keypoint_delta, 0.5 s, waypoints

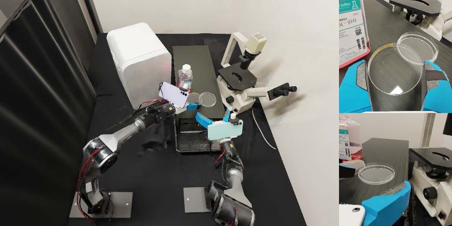R 229 754 494, -9 14 99, 100 0 9, 141. L 139 774 579, 63 47 62, 74 -14 -65, 96. Camera 964, 1 84 54, 100 -1 0

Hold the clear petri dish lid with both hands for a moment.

R500500500 L510423484485542466513515484
